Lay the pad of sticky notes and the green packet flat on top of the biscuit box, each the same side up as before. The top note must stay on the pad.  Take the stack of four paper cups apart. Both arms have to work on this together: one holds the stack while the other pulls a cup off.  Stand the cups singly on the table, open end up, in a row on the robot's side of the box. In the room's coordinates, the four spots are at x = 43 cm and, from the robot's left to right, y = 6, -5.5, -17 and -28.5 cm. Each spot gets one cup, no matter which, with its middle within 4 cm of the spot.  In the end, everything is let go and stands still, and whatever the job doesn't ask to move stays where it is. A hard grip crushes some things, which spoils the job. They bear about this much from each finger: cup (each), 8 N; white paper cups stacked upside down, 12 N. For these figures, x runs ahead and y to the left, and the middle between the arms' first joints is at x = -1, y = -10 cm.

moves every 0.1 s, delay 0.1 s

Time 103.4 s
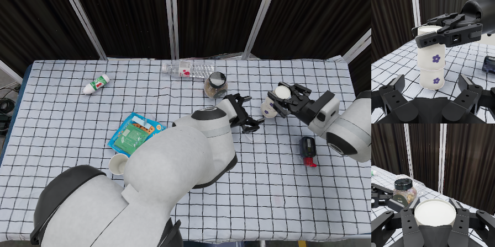C569 R573685353437521575576500565048e588581235 L560697339586534538541500409085e469593246

R500505499
hold
R501498501
hold
hold
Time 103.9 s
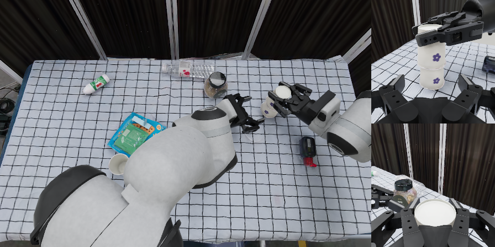C569 R573685353437521575577500564048e588580234 L560697339586534538541500409085e469594246

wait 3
L512507506
L524515511
L521514510
L520514510
L521511513
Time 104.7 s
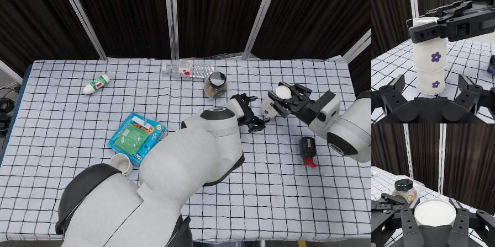C569 R573685352437521575577500564048e588580234 L567702341586534538540500408085e472603248

L519511511
L522516508
L523514512
L519510512
L518513508
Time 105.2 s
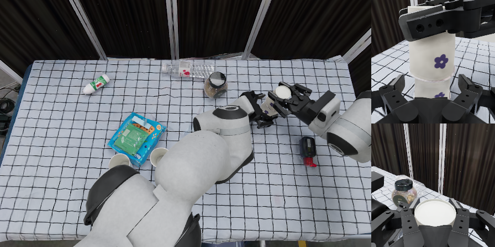C569 R573685352437521575577500564048e588580234 L578708347586534538540500409085e477616249

L518511509
Re506501497 L518509510
Re506502497 L514509505
L506503503
L503499503
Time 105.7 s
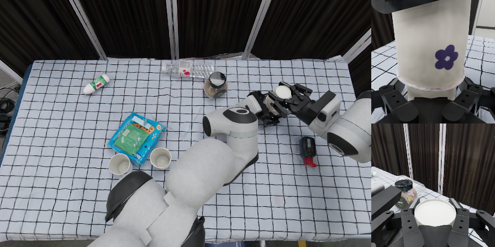C569 R573685352437521575577500564048e589581233 L585713350586534538540500409085e479631248

L502502500500500501468
L502503499500500501468
L502501499500500500472
L502500500500500500481
R500490500 L501501500500500500490
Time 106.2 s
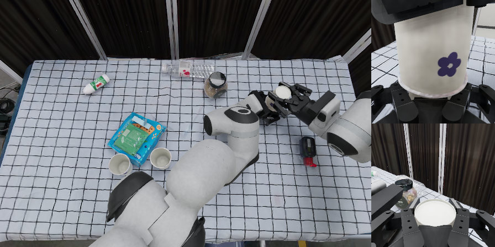C569 R573685352437521575577500564048e589580233 L585713350586534538541500409059e480632248

R500479500
R500473499
R499474498
R499488498515495482500
R500498498530490464500
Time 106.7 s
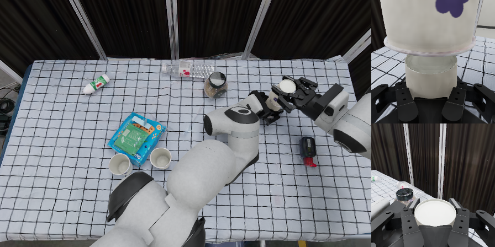C569 R573675353437521575575493566048e586575230 L585713350586534538541500409053e480633248

R500503498533490462500
R500502499520494477500
R500499500521494476500
R499499500529490465500 L500500499500500500531
R499500499519494477500 L500500499500500500531
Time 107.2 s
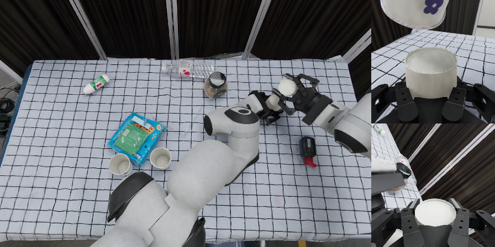C569 R573675353437521575539425554048e586575230 L585713350586534538541500409055e480632248

R500501499520494477500 L500500500500500500528
R500500499527492469500 L488492495500503503520
R500500499526492470500 L476485490500506506512
R499500499522493475500 L470481486499507506500
R500499500522493474500 L471482485499508506500
